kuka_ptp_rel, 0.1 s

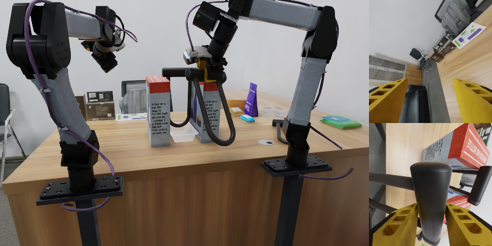R joints 66 84 95 -75 21 -44, 184 -62 292, 49 24 -84, 82 19 54, 41. L joints -18 69 69 -23 -32 45, 375 307 347, 90 28 -33, -11 -59 -80, 76. Camera -604 174 372, 93 -20 -30, -21 -98 0

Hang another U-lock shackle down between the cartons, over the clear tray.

R: PTP_REL {A1 0.06, A2 0.22, A3 -0.15, A4 0.58, A5 0.36, A6 -0.56}
R: GRIP(30.1)
L: GRIP(76.2)
